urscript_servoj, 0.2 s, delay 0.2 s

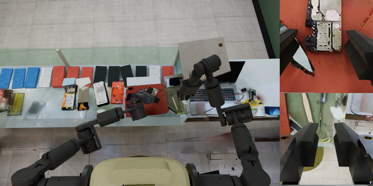R joints -35 81 67 -81 31 129 22, 465 -258 114, 0 0 -100, 9 -100 0, 19. L joints -127 -115 159 -62 -7 74 -42, 523 -77 20, 42 -29 -86, -54 -84 2, 55. Camera 27 -2 1254, 38 0 -92, -1 -100 0
servoj([-0.6027, 1.4129, 1.1710, -1.4166, 0.5416, 2.2525, 0.3879]) # right
rq_move(192) # right
servoj([-2.2203, -2.0152, 2.7837, -1.0883, -0.1289, 1.2943, -0.7338]) # left
rq_move(75) # left

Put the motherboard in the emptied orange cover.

servoj([-0.6018, 1.4097, 1.1733, -1.4200, 0.5410, 2.2522, 0.3901]) # right
rq_move(188) # right
servoj([-2.2251, -2.0179, 2.7859, -1.0778, -0.1303, 1.2867, -0.7368]) # left
rq_move(148) # left
